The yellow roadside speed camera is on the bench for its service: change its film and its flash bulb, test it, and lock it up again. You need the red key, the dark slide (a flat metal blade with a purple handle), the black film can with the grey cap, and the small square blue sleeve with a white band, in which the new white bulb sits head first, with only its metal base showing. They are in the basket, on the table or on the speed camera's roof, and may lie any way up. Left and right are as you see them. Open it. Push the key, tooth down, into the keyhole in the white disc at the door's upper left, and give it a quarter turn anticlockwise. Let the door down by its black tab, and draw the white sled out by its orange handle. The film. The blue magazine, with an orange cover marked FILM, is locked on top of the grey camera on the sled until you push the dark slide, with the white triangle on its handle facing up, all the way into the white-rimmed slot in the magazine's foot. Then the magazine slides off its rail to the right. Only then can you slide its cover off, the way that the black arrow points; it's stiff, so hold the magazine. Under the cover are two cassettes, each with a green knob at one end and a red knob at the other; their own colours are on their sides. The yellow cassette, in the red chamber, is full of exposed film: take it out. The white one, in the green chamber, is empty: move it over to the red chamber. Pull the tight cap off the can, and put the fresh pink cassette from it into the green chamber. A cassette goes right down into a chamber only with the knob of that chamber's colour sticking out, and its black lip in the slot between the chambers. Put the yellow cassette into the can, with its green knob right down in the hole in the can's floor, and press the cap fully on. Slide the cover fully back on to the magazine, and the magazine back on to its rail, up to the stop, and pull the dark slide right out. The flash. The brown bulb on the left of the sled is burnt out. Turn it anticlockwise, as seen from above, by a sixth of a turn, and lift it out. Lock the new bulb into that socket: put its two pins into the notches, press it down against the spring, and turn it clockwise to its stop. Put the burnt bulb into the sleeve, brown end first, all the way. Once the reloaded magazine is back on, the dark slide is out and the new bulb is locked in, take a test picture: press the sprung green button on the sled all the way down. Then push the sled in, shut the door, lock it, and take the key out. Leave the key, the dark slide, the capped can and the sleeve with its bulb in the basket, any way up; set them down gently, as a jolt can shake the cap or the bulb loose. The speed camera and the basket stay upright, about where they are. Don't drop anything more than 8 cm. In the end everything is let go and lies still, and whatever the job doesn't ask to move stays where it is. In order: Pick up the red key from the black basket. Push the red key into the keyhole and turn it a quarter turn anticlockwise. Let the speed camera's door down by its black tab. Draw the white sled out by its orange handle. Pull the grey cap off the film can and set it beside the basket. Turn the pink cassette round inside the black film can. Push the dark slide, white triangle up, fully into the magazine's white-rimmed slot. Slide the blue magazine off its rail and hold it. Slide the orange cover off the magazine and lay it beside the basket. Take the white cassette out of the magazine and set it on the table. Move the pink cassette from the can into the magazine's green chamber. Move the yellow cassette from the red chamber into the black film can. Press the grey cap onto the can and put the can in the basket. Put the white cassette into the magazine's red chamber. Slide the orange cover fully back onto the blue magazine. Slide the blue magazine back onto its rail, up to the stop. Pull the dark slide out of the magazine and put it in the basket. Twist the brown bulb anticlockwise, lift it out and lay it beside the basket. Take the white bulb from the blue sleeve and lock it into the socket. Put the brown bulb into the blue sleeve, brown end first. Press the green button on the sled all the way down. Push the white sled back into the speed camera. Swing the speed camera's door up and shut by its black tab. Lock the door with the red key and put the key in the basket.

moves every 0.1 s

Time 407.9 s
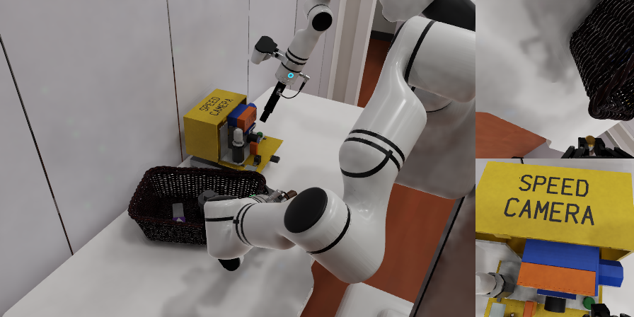C535 R518653516464593511529499596000e563525500 L525656433537554576444448564014e525582337

L490488499505513513490
L489490499505512513490
L489491498505513514490
L488491498505513514490
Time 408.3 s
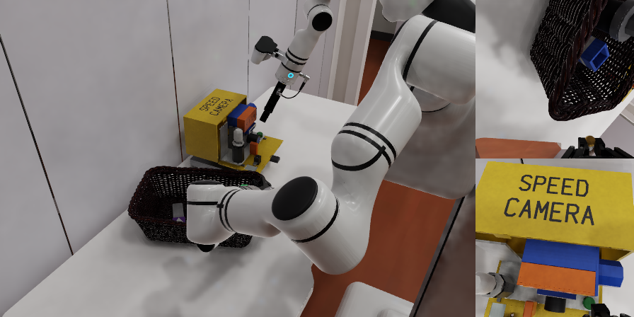C535 R518653516464593511529499596000e563525500 L521653433539556573465436568014e521580338

L487491498505513513490
L487492498505513513490
L487493498506513513490
L488494498506513513490
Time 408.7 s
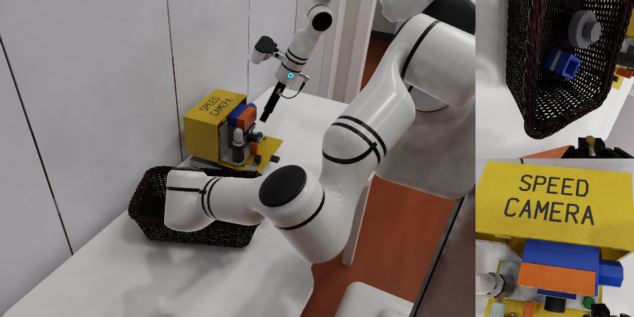C535 R518653516464593511529499596000e563525500 L515649432541559570495425566014e517578342

L488494498505513513490
L488494499505513513490
L486496498505513513490
L486497498505513513490
